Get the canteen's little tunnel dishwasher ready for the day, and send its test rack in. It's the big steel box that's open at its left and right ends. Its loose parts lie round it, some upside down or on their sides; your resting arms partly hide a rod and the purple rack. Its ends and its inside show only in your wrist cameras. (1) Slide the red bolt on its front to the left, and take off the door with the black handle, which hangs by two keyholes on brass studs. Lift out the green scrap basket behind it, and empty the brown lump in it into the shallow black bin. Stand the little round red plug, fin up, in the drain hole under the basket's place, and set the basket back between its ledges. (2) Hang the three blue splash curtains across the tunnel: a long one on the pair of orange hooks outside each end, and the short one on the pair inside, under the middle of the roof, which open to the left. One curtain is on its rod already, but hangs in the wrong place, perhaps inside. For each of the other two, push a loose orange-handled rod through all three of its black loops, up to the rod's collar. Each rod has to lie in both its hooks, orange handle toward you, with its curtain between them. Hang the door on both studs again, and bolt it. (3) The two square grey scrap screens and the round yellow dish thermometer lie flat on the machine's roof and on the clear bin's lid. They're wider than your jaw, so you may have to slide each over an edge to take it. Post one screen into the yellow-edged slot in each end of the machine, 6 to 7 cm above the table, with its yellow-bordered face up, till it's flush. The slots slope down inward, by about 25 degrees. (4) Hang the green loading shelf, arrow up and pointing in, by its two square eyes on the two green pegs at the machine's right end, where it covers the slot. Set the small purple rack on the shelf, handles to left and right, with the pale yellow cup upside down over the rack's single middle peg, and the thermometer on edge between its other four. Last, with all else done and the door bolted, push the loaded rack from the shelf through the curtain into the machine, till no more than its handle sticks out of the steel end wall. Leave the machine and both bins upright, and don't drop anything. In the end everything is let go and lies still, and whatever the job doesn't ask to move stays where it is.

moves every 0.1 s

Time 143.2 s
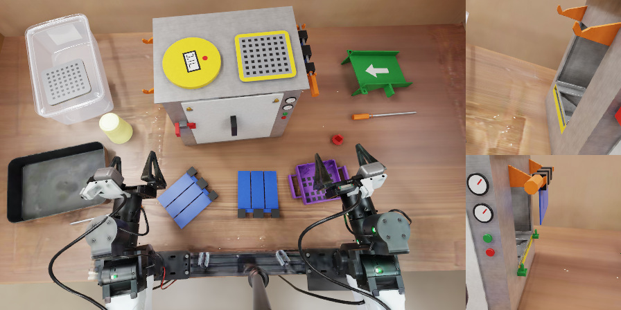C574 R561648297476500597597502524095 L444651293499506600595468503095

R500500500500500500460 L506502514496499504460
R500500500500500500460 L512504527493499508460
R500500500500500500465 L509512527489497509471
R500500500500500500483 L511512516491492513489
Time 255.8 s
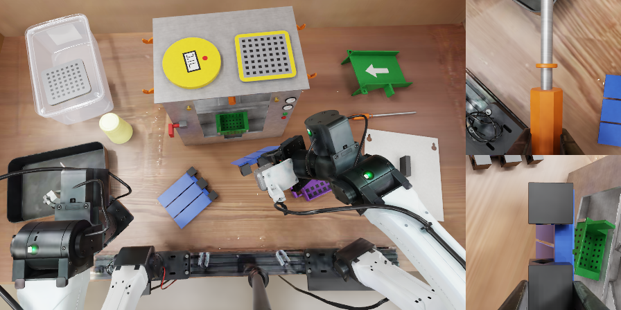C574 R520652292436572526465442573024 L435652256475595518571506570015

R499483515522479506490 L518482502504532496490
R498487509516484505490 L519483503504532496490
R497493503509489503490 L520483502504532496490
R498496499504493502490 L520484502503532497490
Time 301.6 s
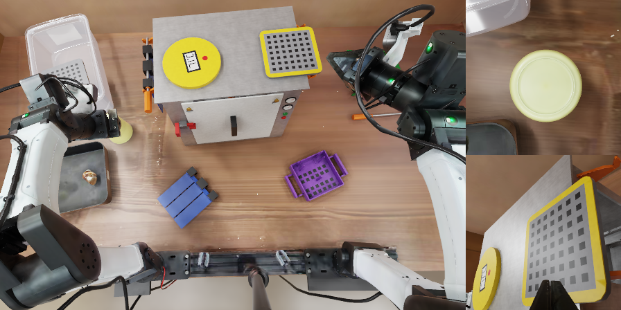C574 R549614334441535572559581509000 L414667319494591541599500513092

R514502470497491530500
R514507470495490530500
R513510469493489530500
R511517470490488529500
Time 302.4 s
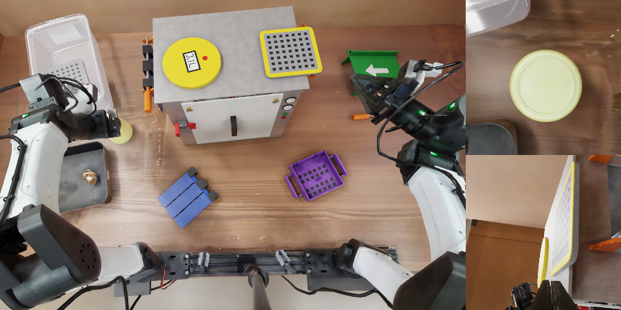C574 R562622326425500566508599509000 L414667319494591541599500513092

R487522494487493512500
R485513497492495507500
R484509499495496504500
R486509499497497502500
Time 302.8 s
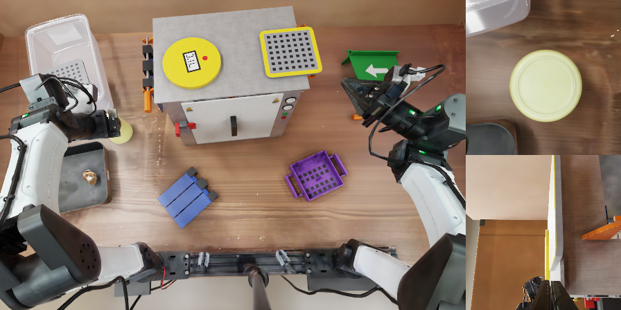C574 R559625327422500563500600501000 L414667319494591541599500513092

R489507500
R490506501
R490506502
R490505502
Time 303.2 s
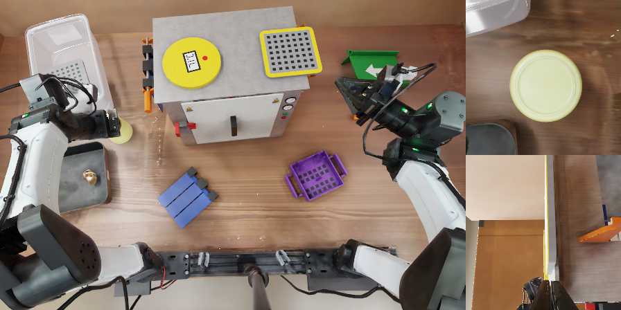C574 R556627329422500562500600499000 L414667319494591541599500513092

R492503500
R495501498
R496500497
R496500496
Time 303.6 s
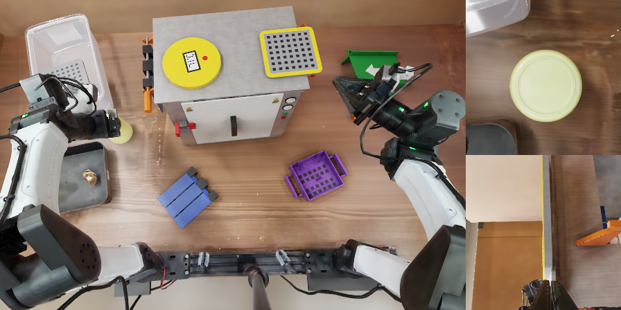C574 R556627329422500563499600499000 L414667319494591541599500513092

R496500496
R496500496
R496501496
R497502496
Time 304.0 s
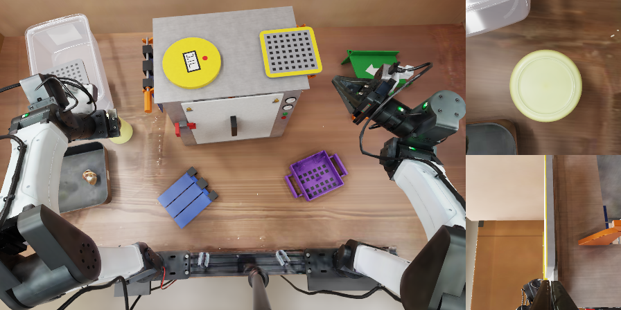C574 R555627329422500562500600500000 L414667319494591541599500513092

R498502496
R499501497
R499500498
R499499498
R499499498
R499498498
R499498499
R500498499
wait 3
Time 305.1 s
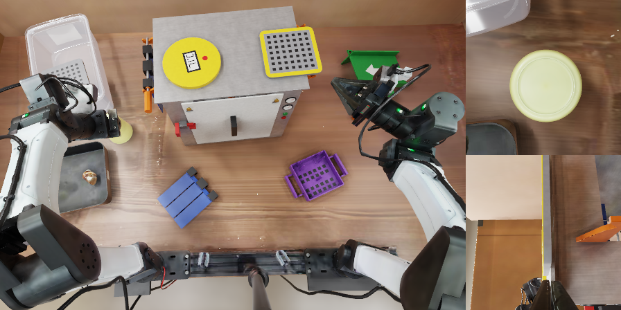C574 R555627329422500562500600499000 L414667319494591541599500513092

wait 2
R498500501500500500540 L499504502500508500500
R497500503500500500540 L498507505500517500500
R495500504500500500539 L498509507500524500500
R495500506500501500517 L499507510501529501500
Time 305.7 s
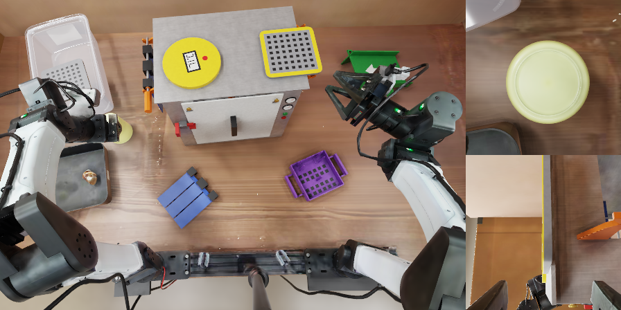C574 R553627328421500561500600500052 L413673318501592538600498501092

R496499507500501500508 L499501513504531501500
R498499509 L498497516505532501500
R498499510 L499502518505530501500
R498499512 L500508521506529502500
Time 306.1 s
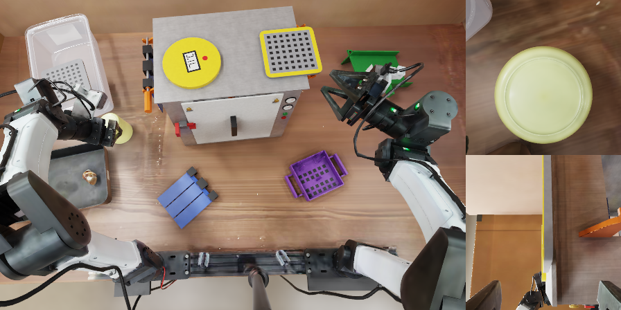C574 R551627328420500560500600500055 L412677320513593536597497475092

R494499516 L504511520505521501500
R491499520 L505510520505514501500
R494498519 L503502518506508502500
R495497520501503500500 L503499517505505501500
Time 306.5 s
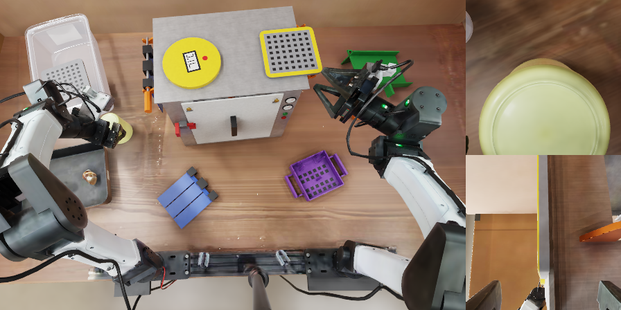C574 R548628330420500560500600499055 L412683323516592535593498464092

R495496520501503500500 L505500514504504501500
R493497520500503500500 L506503513503504500500
R497497517500503500500 L507501511503504500500
R498497517500503500500 L508499509502504500500
